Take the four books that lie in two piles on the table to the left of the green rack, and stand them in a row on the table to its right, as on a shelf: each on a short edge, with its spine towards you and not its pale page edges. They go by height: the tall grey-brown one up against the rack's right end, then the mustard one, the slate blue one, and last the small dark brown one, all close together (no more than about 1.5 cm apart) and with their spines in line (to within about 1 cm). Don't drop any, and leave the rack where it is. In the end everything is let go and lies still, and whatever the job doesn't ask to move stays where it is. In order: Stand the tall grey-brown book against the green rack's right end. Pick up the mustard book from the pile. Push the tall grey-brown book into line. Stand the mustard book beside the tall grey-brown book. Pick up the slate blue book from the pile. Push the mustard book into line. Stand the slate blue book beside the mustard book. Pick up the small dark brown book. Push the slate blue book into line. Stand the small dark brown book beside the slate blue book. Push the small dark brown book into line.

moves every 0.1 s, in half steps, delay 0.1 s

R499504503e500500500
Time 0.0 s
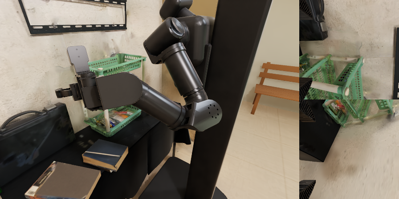C526 R563550600419558506507500600105e641537520 L427552395445529578581498558106e539564361

R495514507502502499500e498502501
R489530517504502498500e498504501
R482546521505504497500e496506502
R478560527507506496500e496510500
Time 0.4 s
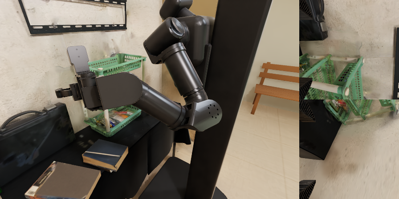C526 R562554603419558509509497600105e641538521 L427552395445529578581498558106e539564361

R473572526509504495500e494512501
R466586527509504495500e494514501
R460596523510506497500e493514499
R457602518512506496500e492516497
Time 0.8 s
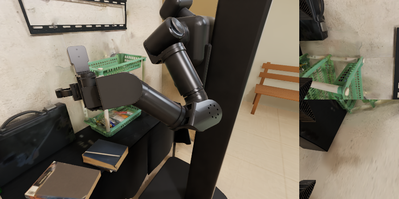C526 R556569610422560517513489598105e639540521 L427552395445529578581498558106e539564361

R452610507512504498500e491518496
R446612496512504501500e491520496
R443616482512504501500e490520494
R440614468513504502500e490520494
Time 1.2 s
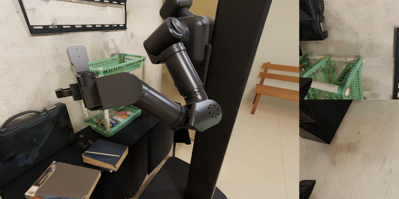C526 R546590612423558528517477596105e638543520 L427552395445529578581498558106e539564361

R438610451513502507500e491520491
R439604435510502511500e490520489
R440598419508504511500e490520489
R443588403506504512500e491520487
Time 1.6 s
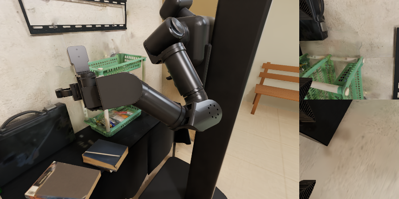C526 R534610604421550537523468592105e636547518 L427552395445529578581498558106e539564361

R446576388504502516500e493518486
R454564377503504519500e492518484
R464554370499504519500e493516483
R473544363495504521500e495514482
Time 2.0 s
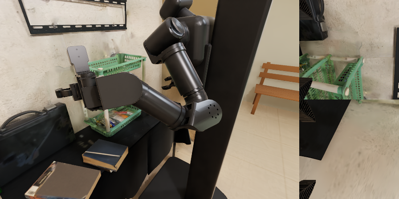C526 R524622583417537542530466589105e634550515 L427552395445529578581498558106e539564361

R485530363495508521500e496512484
R494522363490508519500e498510483
R503514368487508518500e498508483
R513506378487510518500e497508486
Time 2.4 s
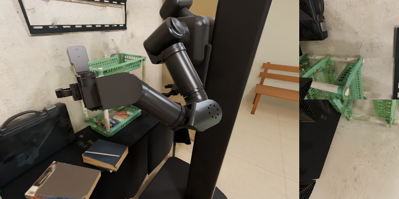C526 R521627557416526547541474588105e634552512 L427552395445529578581498558106e539564361

R519502384484510517500e497508486
R522500396483508515500e498506488
R524498408484508513500e498506488
R527498423485508510500e499504489
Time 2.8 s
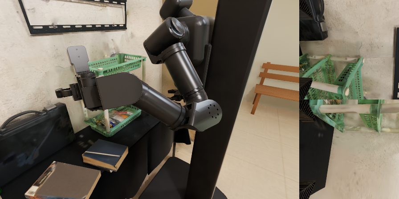C526 R525626536417520551550489586105e633554510 L427552395445529578581498558106e539564361

R525496435487508509500e500502491
R521496449489506506500e499502494
R515498463493504504500e500500496
R509498479e501500497
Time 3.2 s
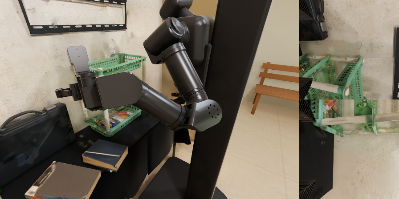C526 R530625524418520554555498583105e633554508 L427552395445529578581498558106e539564361

R503500492e499500498
hold
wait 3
L509508491496498497500
L519516481493496495500
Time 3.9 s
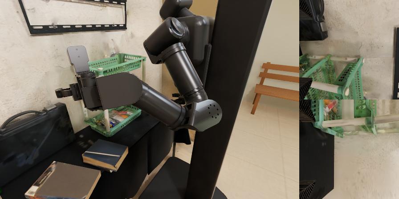C526 R531625522419520554556499583105e633554508 L427552395444529578581498558106e540563361

L537534463486490490500
L550546449481486485500
L566558432475484479500e589436497
L576566422472482476500e624338456
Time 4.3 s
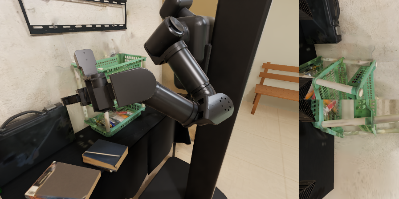C526 R531625522419520555556499583105e633554508 L435559387442541570576498565106e550555360

L583574414468480474500
L598588406468480465500
L603590408471480461500e533262476
L599586412472480463500
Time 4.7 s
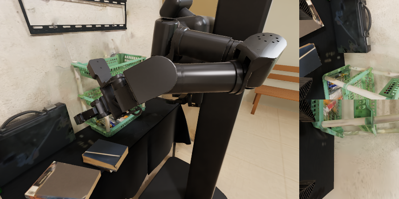C526 R531625522419520555556499583105e633554508 L450573371442563551566501575106e568516352

L582570428478484471500
L564552442484486477500e489426501
L546536458489490483500e484442495
L532524474494494488500
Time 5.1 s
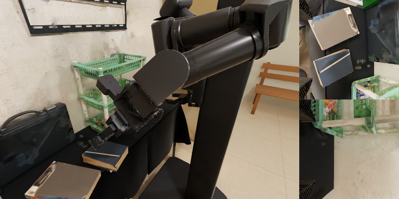C526 R531625522419520555556499583105e633554508 L464585357450580534557501582106e569493352

L516514487496498493500
L504506495e491488496
Le494490497
hold
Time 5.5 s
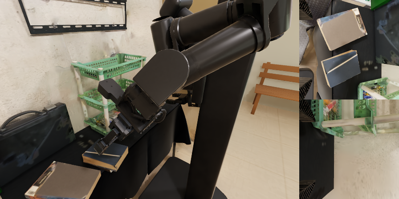C526 R531625522419520555556499583105e633554508 L467588355453583531556500583106e567489351

hold
hold
L498512496499504507500
L495524496496510513500
L493548495489518526500e501536493
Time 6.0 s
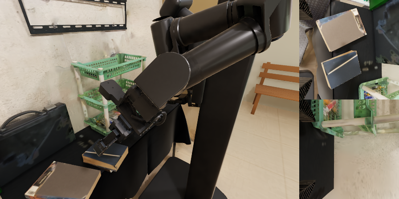C526 R531625522419520555556499583105e633554508 L466589354451581531558504581106e567491351

L487564493483524536500e498554488
L491592491474528545500
L481606490466532556500
L476618492456528559500e484644499
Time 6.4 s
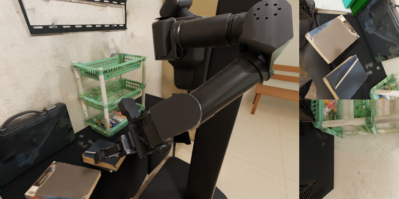C526 R531625522419520555556499583105e633554508 L463603351434570529567538563106e567506350

L472620490448524561500e463636499
L473612496445522554500
L472608494443514550500
L470586495451506539500
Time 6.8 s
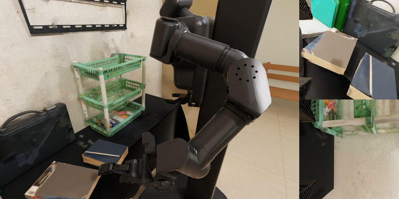C526 R531625522419520555556499583105e633554508 L458626349413546519550583525106e563532352

L475572500459502530500e456564507
L480546501471502522500e459534490
L493538508480504510500
L497518504491500505500
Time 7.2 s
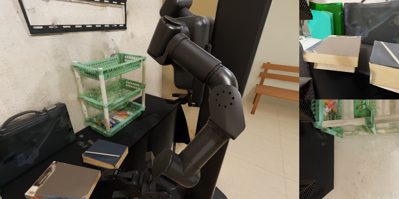C526 R531625522419520555556499583105e633554508 L454639348406531510531595499106e556546354

L496506502
Le496496493
Le496494493
hold
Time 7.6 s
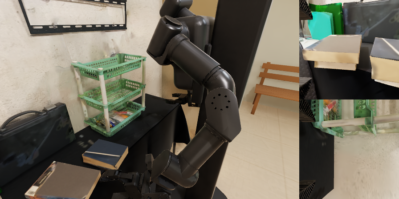C526 R531625522419520555556499583105e633554508 L453640348405530509530595497106e554548355

hold
hold
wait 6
L492508506500500509493
L484516513502500517493
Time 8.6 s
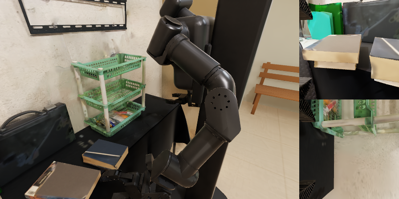C526 R531625522419520555556499583105e633554508 L453640348405529510529596497105e552549355

L468536526506500529479
L455544535507500539482e385598535
L449548536507498535479e367594544
L448544534503500528487
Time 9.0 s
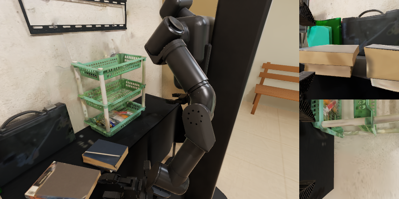C526 R531625522419520555556499583105e633554508 L447645352401505510505600501086e539562360

L447528523503500514491
L440518515502500504495
L454506506
L464504505
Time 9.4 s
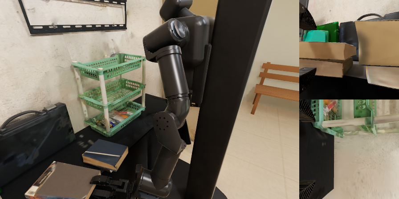C526 R531625522419520555556499583105e633554508 L436650356401495510495600502074e519572367

L481502503
L493502504
hold
hold
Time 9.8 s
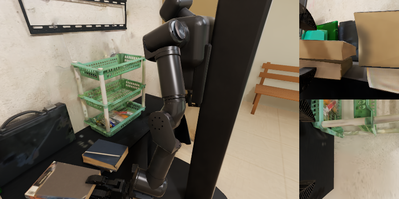C526 R531625522419520555556499583105e633554508 L433650357401495510495600502074e516573368

hold
L498502501500500500460
L498502501500500500460
L498500501500500500460
L500500500500500500460
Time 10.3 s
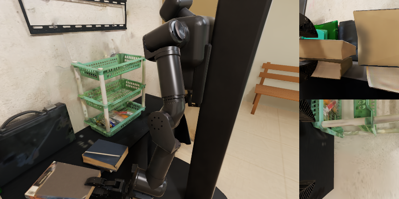C526 R531625522419520555556499583105e633554508 L433650357401495510495600502043e515573369

L497496499501500502462
L499496498501500502462
L500486500501500502462
L502476499
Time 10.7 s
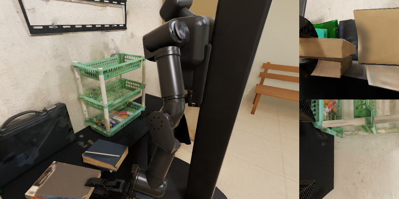C526 R531625522419520555556499583105e633554508 L433650357401496510496600502040e516573368

L506462499500500504490
L506452495500498509490
L501454493502498508490
L499464494
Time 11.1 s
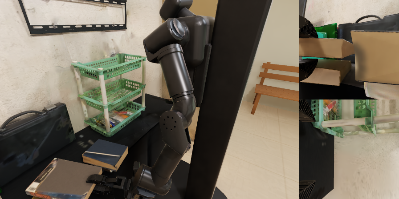C526 R531625522419520555556499583105e633554508 L435645357401495510495600502040e526570364

L498476496
L496484497
L494490497
L494490497
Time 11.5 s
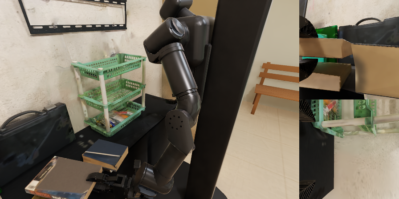C526 R531625522419520555556499583105e633554508 L436643357401495510495600503040e529568362

L494490497
L492488497
L494490497
L495492498
L497496499
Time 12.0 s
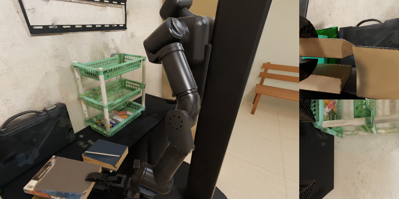C526 R531625522419520555556499583105e633554508 L435642357401493510494600503040e530568362

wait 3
R500504491491498505500 L507486496498500496490
R501508479485494510500 L516472492498498492490
R500514462474488516500 L535448480498496483490
R498520449464486521500 L549430472496494475490
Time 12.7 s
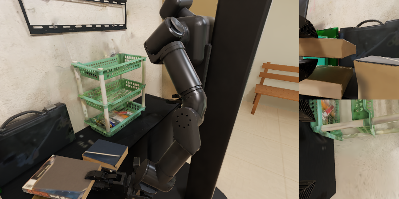C526 R531625519416520550553510584105e632556508 L436638356400498509498600502040e537562359

R496522432453480527500 L564400462497492468490e614350434
R495522421443474530500 L571382459496490462490e600314432
R493516418440470527500 L581376465496492453490
R490510415439466525500 L583376468498490449490
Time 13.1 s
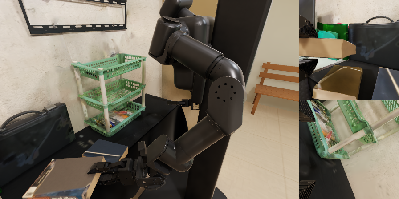C526 R530630507406517531535550579105e627560509 L448618348403523501523597502040e557533349

R485500415436464520500 L574380459497484447490
R482494419432464517500 L566388461496482445490e497274508
R482488426434464512500 L555408471501482445490e464292510
R481486433434464507500 L549432481502484443490
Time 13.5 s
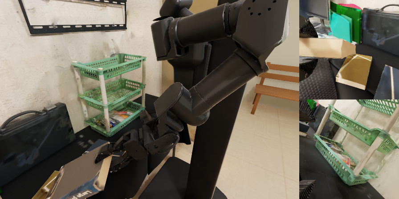C526 R527631490401512499510586551105e623560520 L461596341419558490557581510040e565492349

R480484440436462502500 L539448484505480445490
R479484443438460498500 L529452478504478448490e445390524
R478482449441460495500 L524458481508476451490e432408513
R476480449441460490500 L522464482510476450490
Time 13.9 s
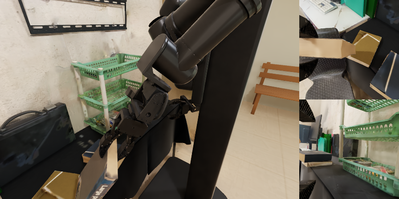C526 R524629475405504468502600505105e619557531 L469586340450586486581552528040e556467353

R477480460452464489500 L518470482512474453490
R480484470461468491500 L509470479514472457490
R488492481473478492500 L509476482517468459490e427480477
R490494489484486495500 L508482485519464463490e424486474
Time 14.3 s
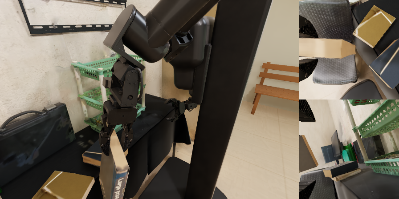C526 R520625466416496446513595473105e610558538 L473582340484599493584517551040e543460350

R497498495494492497500 L512490501520460465490
L515496517522458468490
L520502543525456474490
L527506560525452478490
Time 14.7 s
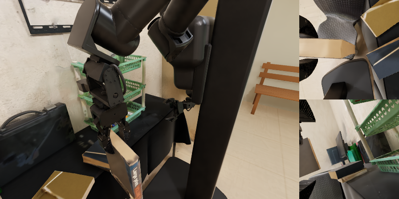C526 R519624465419495442516594469105e608559539 L476582345508599509567488574040e530460344

L531510576528452481490
L533512584529450482490
L538518595532450483490e522542477
L541520600536450486490e535548480
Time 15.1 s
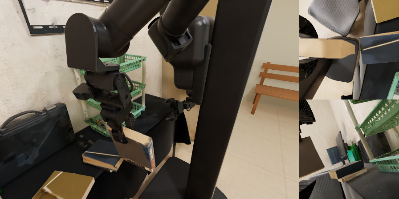C526 R519625465419495442516594469105e608559539 L481585362513594532535466587040e528465340

L539524608540452490490
L540528612544452493490
L545536616547454496490
L548540622550456496490
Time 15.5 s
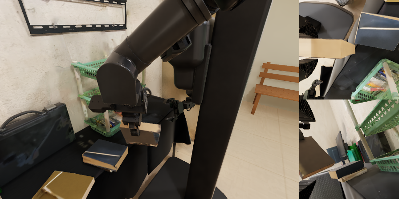C526 R519625465419495442516594469105e608559539 L488591383503582557505443582040e537476337

L549548628552456500490
L548552635554458504490
L545552634553462506490
L543554631552464509490
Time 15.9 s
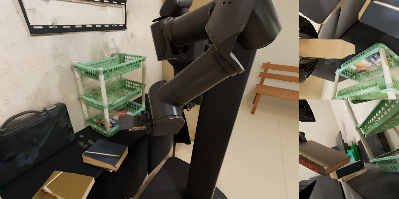C526 R519625465419495442516594469105e608559539 L497604406482561577488421560040e552496339

L536548612545472508490
L530536597538478507490e524590528
L520520569528484506490e497556508
L521508550522492502490
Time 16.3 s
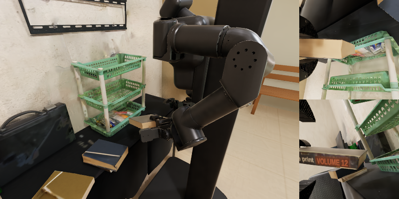C526 R519625465419495442516594469105e608559539 L503615424464541584484409538040e563516346

L516496530514498502490
L504488516511498503490
L501484511510498502490
L503484510510498502490
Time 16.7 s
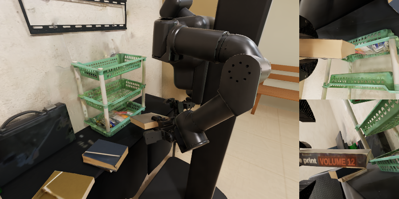C526 R519625465419495442516594469105e608559539 L505618428462537585485407534040e562521347

L506484511510498502490
L506484511507498501490
L502490508e495498496
L500492504e492498493
